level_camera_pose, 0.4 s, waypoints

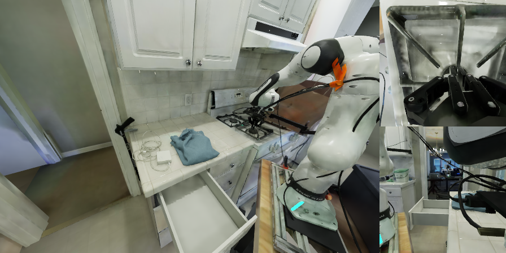R 564 487 863, 1 100 -2, -57 2 82, 9. Camera 527, 3 50 86, 100 -6 0
R641622466501600498443502582009

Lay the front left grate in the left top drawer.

R641612466500600500446500584000
